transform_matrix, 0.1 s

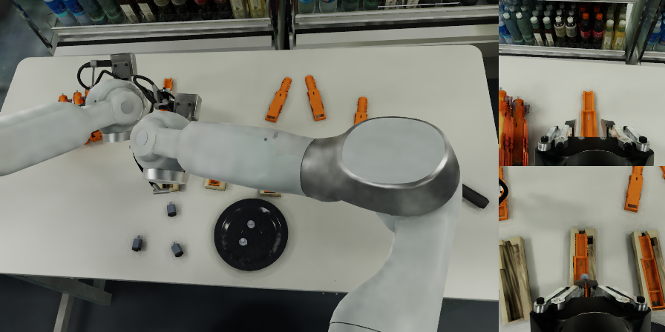R 550 2 46, 33 -3 -94, -9 -100 0, 5. L 726 150 48, 61 6 -79, 9 -100 -1, 39. Camera 154 -205 872, 42 15 -90, 6 -99 -13
right matrix: 0.938 -0.095 0.335 0.550 -0.088 -0.995 -0.034 0.002 0.336 0.003 -0.942 0.046; gripper: 0.005
left matrix: 0.786 0.087 0.612 0.726 0.061 -0.996 0.063 0.150 0.615 -0.012 -0.788 0.048; gripper: 0.039

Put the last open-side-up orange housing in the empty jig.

right matrix: 0.935 -0.097 0.340 0.552 -0.093 -0.995 -0.029 0.004 0.341 -0.004 -0.940 0.049; gripper: 0.000
left matrix: 0.787 0.089 0.611 0.726 0.066 -0.996 0.060 0.150 0.614 -0.007 -0.789 0.048; gripper: 0.040
